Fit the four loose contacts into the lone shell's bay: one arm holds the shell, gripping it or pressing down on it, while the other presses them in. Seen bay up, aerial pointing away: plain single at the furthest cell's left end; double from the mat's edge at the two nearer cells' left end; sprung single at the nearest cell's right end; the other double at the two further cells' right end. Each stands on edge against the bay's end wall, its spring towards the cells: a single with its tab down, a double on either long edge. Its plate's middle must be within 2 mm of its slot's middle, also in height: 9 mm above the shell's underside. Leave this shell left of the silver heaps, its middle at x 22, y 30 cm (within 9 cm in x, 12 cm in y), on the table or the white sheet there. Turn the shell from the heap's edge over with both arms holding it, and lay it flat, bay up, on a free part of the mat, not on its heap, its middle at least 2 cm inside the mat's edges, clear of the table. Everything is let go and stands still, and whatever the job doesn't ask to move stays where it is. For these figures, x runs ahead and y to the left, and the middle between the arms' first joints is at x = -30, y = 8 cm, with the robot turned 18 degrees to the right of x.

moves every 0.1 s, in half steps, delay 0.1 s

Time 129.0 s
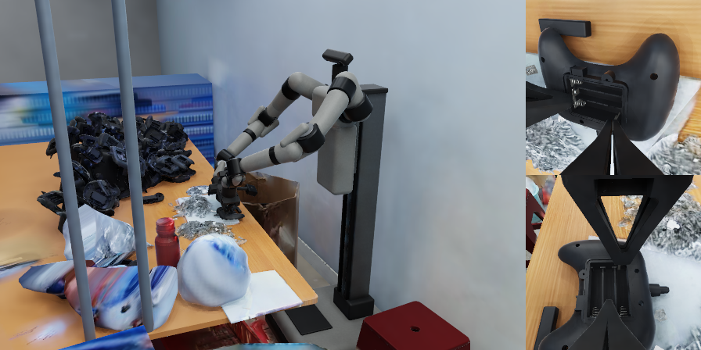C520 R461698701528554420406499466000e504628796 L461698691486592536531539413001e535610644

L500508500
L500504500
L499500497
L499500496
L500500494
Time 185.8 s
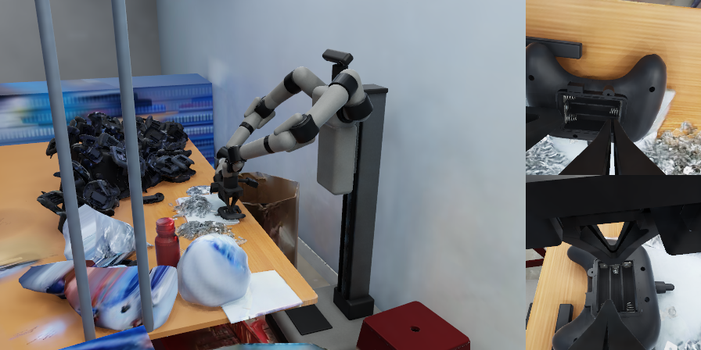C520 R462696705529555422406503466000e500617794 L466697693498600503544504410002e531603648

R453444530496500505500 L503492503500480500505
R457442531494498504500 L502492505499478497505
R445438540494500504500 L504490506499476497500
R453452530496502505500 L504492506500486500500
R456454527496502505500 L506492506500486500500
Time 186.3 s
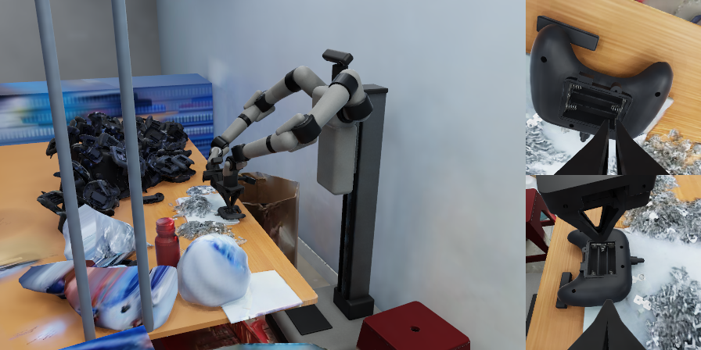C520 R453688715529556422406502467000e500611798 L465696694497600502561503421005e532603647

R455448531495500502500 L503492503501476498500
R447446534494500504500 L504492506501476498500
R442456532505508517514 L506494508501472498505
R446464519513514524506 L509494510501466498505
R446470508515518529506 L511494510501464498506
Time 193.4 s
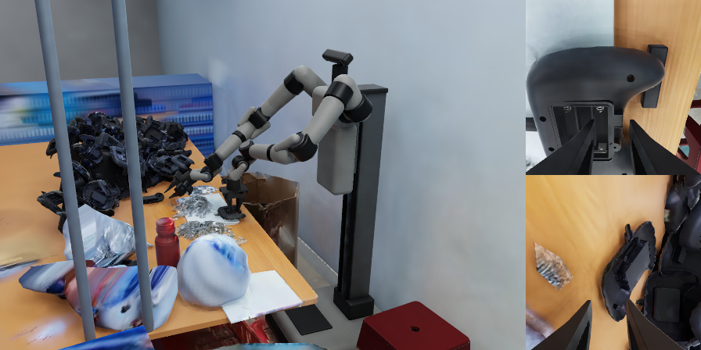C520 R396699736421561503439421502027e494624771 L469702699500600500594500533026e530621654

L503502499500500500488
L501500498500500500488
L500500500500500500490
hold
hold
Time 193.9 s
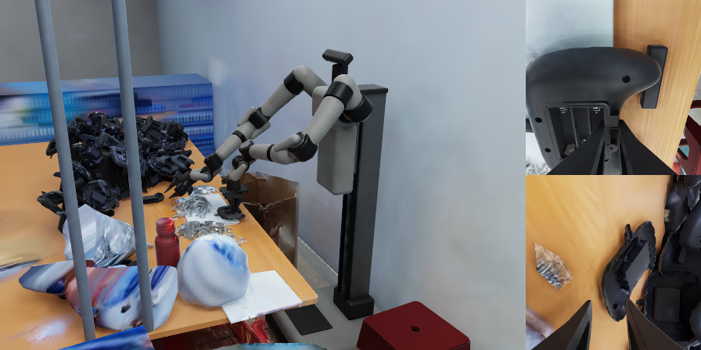C520 R396699736421561503439421502027e494624771 L469702699500600500594500533010e530620654

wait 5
L503466497
L507434492
L508424473
L510434455
L520466433
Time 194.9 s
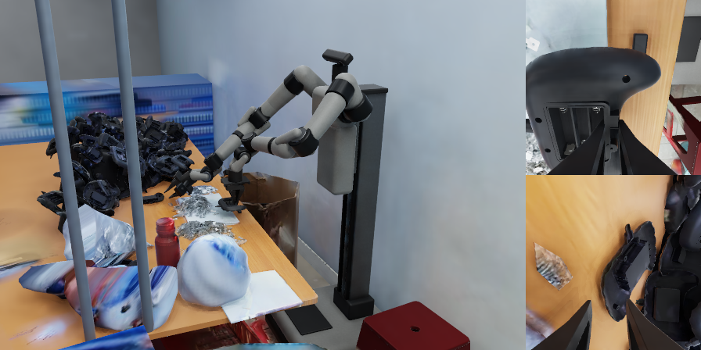C520 R396699736421561503439421502027e494624771 L471692698499600500595501532010e532615650

L519484424
L521494423
L522494425
L518492426
L519492424
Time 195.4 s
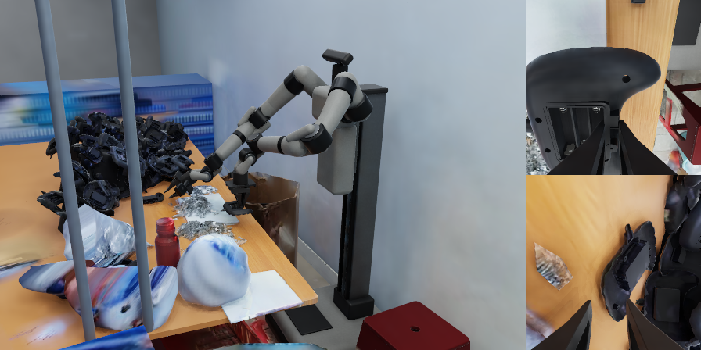C520 R396699736421561503439421502027e494624771 L477690680500600500595500533010e541609638

L511492446
L510494448
L511492445
L518494426
L515496441
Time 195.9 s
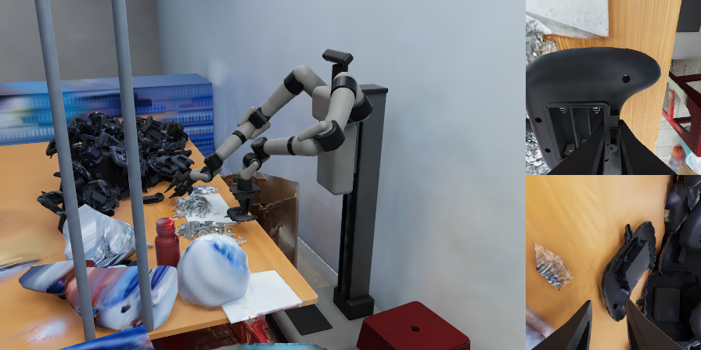C520 R396699736421561503439421502027e494624771 L481690666500600500595500532010e550605631

L512494449
L514494448
L520494426499496502500
L516496442
L514496450
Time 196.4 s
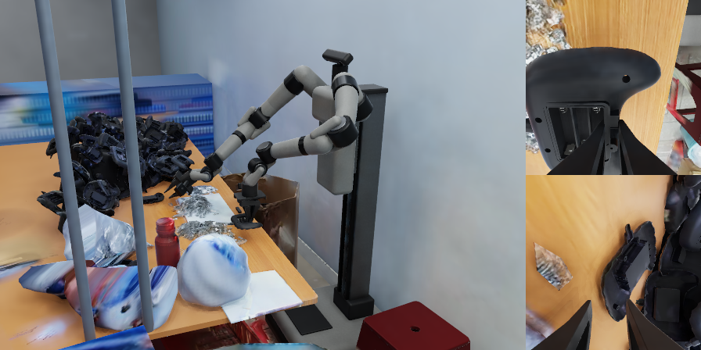C520 R396699736421561503439421502027e494624771 L486689650500600498594501534010e559600627

L515496446
L522498425
L516498442
L515500446
L516498444
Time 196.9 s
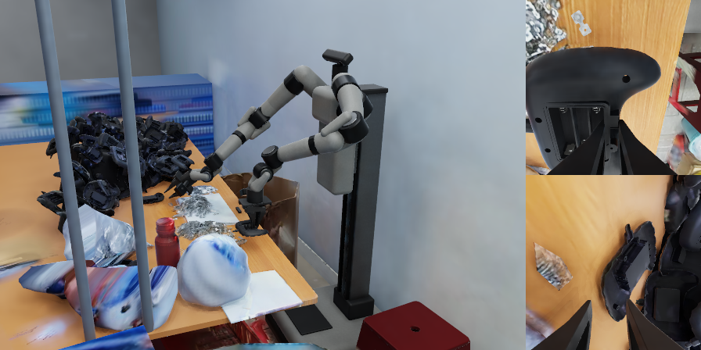C520 R396699736421561503439421502027e494624771 L490689637499600498594501533010e566596624

L524498421
L518498438
L515500446
L516504444502498501500
L520504431
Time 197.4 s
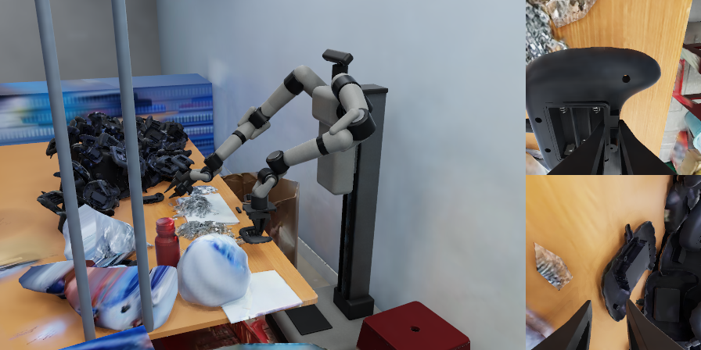C520 R396699736421561503439421502027e494624771 L494690624499600499595501532010e571594623

L520522439
L510534465
L505532487
L496526499
L489522502
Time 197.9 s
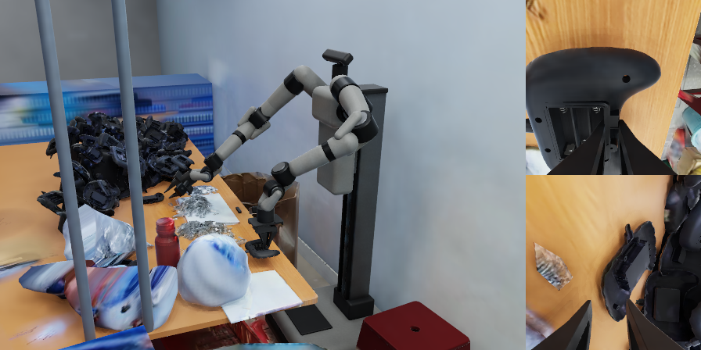C520 R396699736421561503439421502027e494624771 L499696613501600499594500535010e573596622

L491522501
L495520502
L493514502
L489508500
L492504499
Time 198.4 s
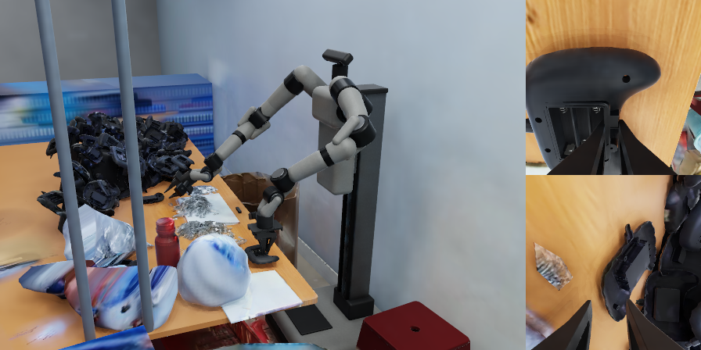C520 R396699736421561503439421502027e494624771 L498701614501600499594500535010e571599623

L492504499
L492506497
L494508500
L493508502
L493504502
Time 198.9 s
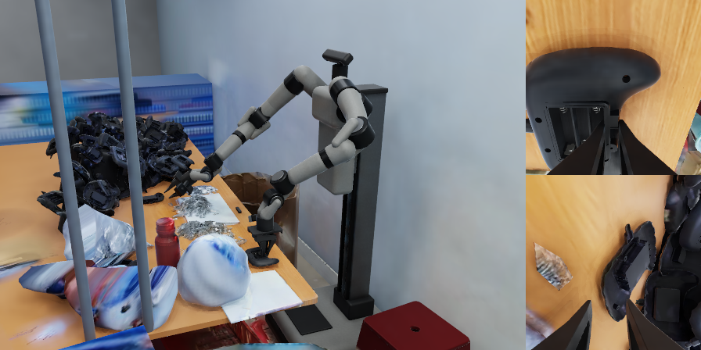C520 R396699736421561503439421502027e494624771 L498703613500600499594500535010e570600623

L492500499
L492498499
L494498500
L494498500
L494498500
L494498500
L496498501
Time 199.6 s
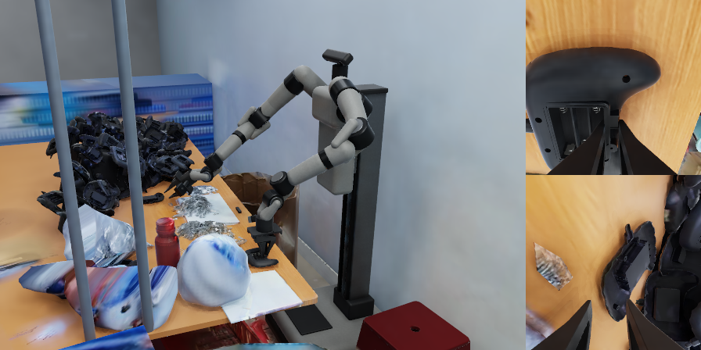C520 R396699736421561503439421502027e494624771 L498704613500600499594500535010e570601623

hold
hold
hold
L500502500
L500504500
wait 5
L500502500500500500507
L500502500500500500507
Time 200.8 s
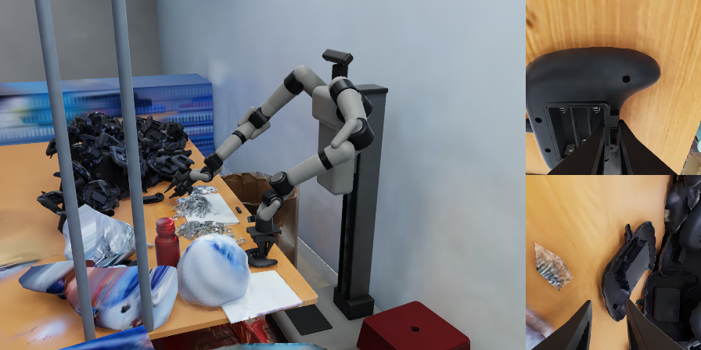C520 R396699736421561503439421502027e494624771 L497704613500600499594501535011e570601623

L502500501500500500505
hold
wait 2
L500498500500500500508
L500500500500500500508
L500500500500500500505
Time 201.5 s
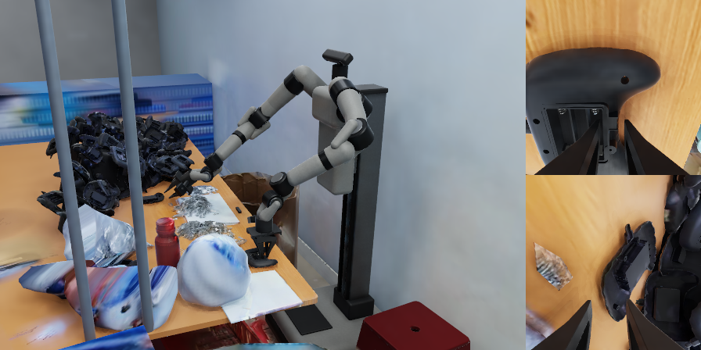C520 R396699736421561503439421502027e494624771 L497704613500600499594501535021e570601623

hold
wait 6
R494508498500498500500
R487516495
R484518497502496501500
R490522492
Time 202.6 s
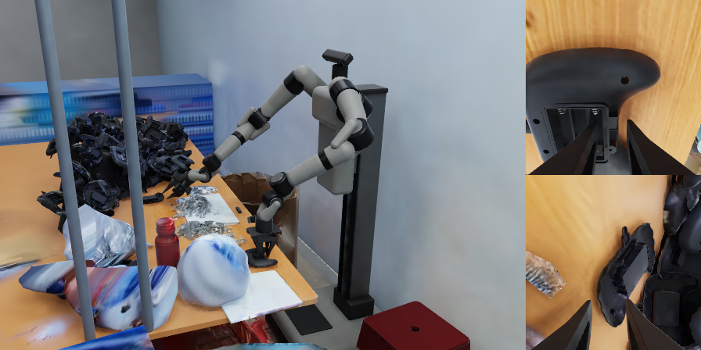C520 R393700736420560502440420502027e494624769 L497704613500600499594501535023e570601623

R498518495
R497514497
R492508499
R491506501
R492504499
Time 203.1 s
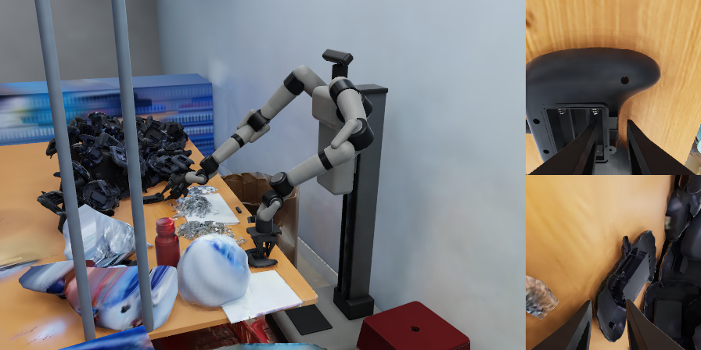C520 R390702735420560502440420501027e493625763 L497704613500600499594501535023e570601623

R490504499
R490504499
R494504498
R499504496
R503504499
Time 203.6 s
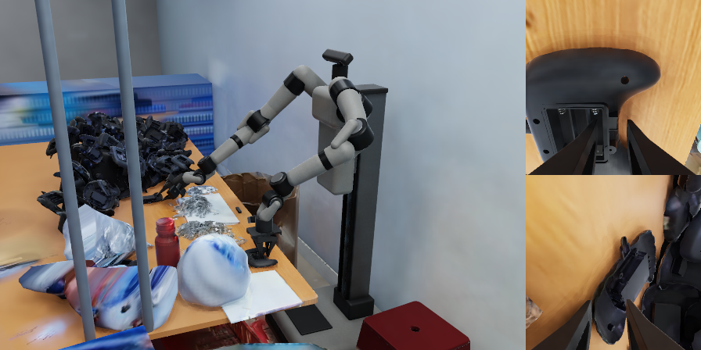C520 R388702735420560502440420501027e493625759 L497704613500600499594501535023e570601623

R502504501
R501504504
R501504503
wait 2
R502502501501500498494
R502502501501500498494
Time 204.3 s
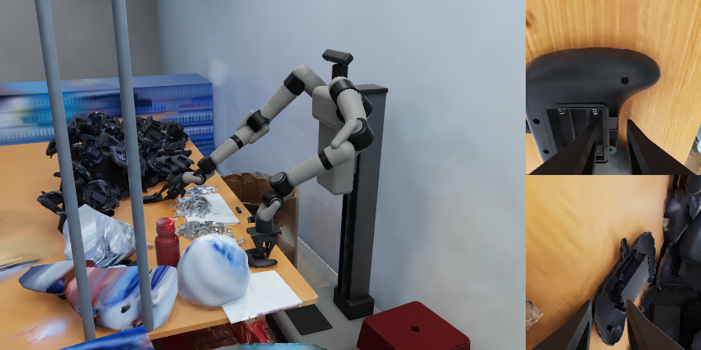C520 R388702735420560501440420501026e493625759 L497704613500600499594501535023e570601623

R499500502500500500489
R499500502500500500489
R500500500500500500490
R500500500500500500493
R500500500500500500495
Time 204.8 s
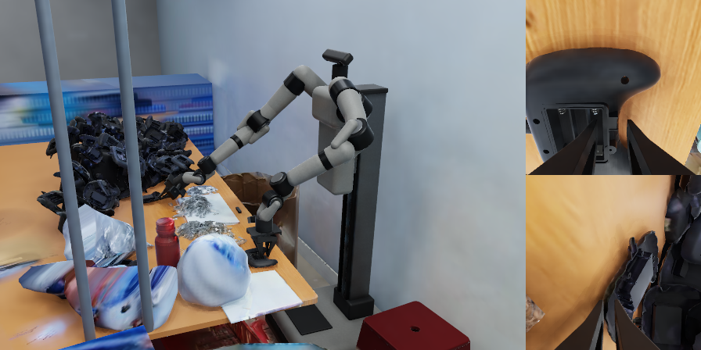C520 R388702735421561501439421501007e493625759 L497704613500600499594501535023e570601623

hold
hold
hold
R500500500500500500504
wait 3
R515472501 L500466500
R530442500 L500432500
R526418509 L497414497
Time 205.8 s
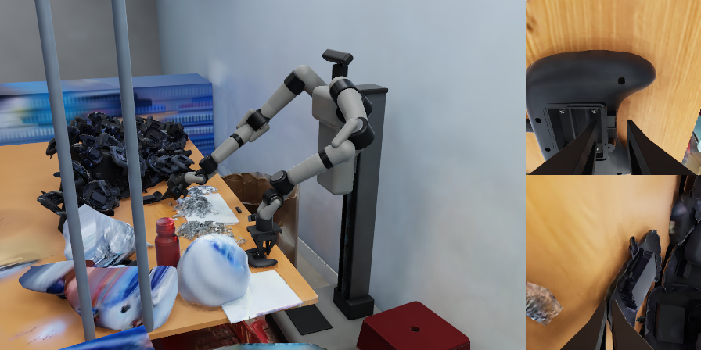C520 R392701733422563500437422501004e493623763 L497701615499600500594501534023e571599623

R515408522502502507500 L498418495
R528428512499494504500 L502440513506508508500
R540446500495484502500 L499452525512516521500
R547458493493474502500 L497462527513520528500
R544464495490468503500 L496468528511520527500
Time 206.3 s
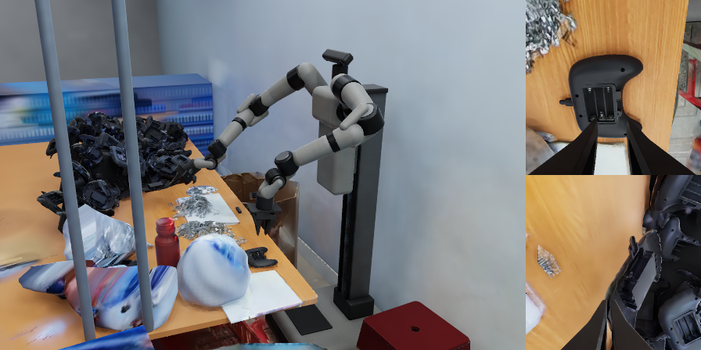C520 R402685731422562491438421498003e493612781 L495685618489599505596510526023e578589622

R548468492490466503500e524474570 L494472536513522528500
R551470488490466503500e526478564 L494472540513522528500
R557480484489466500500 L497476537514522526505
R558484487492466499500 L497476539514522526505
R559480485491466501500 L497478539513522528500
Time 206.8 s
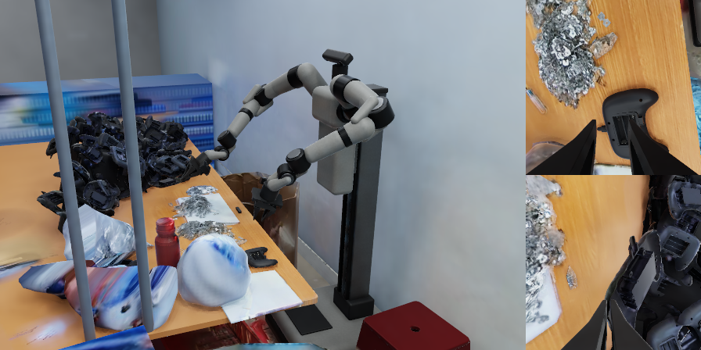C520 R416679725429559461441420487003e499604796 L492676628466592521594533508026e584584623

R554470481489464502500 L495476538513522528500
R550468480488464504500 L494476536513522528500
R554472481490466503500 L490472535513524530500
R557474478489464502500 L493474531511522527500
R557470476489464502500e515496522 L493476531511520527500
